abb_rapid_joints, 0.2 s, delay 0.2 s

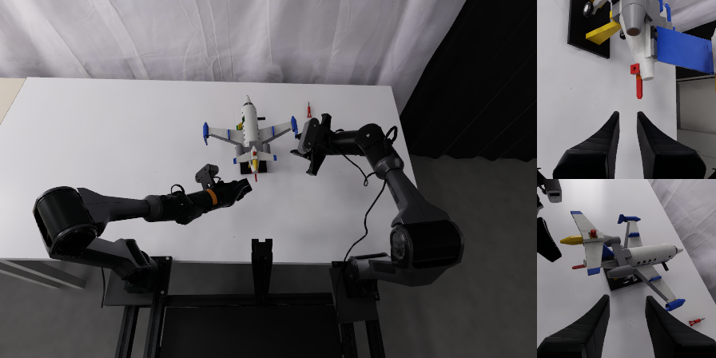R joints 1 78 -54 54 49 -103, 303 -117 242, 40 66 -63, 92 -25 31, 38. L joints -54 80 -23 -5 -19 -67, 221 30 129, 54 -62 -57, 7 -64 76, 18. Camera -191 -29 918, 49 -1 -87, 2 -100 2
T_ROB_R: MoveAbsJ [0.6,77.6,-53.8,53.9,48.9,-103.4], vmax, fine, tool0;
T_ROB_R: g_MoveTo 38.2;
T_ROB_L: MoveAbsJ [-54.0,80.1,-23.2,-4.6,-18.7,-66.9], vmax, fine, tool0;
T_ROB_L: g_MoveTo 18.1;

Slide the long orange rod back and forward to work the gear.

T_ROB_R: g_MoveTo 39.4;
T_ROB_L: MoveAbsJ [-52.6,84.5,-22.0,-2.6,-30.4,-71.1], vmax, fine, tool0;
T_ROB_L: g_MoveTo 19.2;
